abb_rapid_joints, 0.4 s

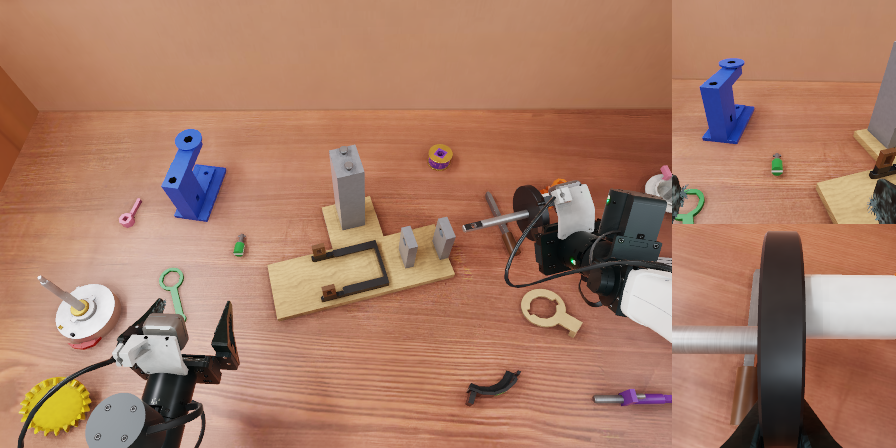R joints -10 101 48 4 -19 -19, 426 -270 76, 68 20 -70, 28 -96 0, 13. L joints -1 2 0 -6 1 0, 242 249 175, 99 -1 -14, -1 -100 0, 92. Camera 54 8 754, 49 8 -87, 5 -100 -6
T_ROB_R: MoveAbsJ [-9.6,101.2,48.4,4.4,-18.8,-19.0], vmax, fine, tool0;
T_ROB_R: g_MoveTo 12.6;
T_ROB_L: MoveAbsJ [-0.6,2.2,0.0,-6.2,0.7,0.4], vmax, fine, tool0;
T_ROB_L: g_MoveTo 92.4;

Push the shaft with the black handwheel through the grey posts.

T_ROB_R: MoveAbsJ [-7.0,98.8,48.1,2.6,-16.9,-17.5], vmax, fine, tool0;
T_ROB_R: g_MoveTo 0.0;
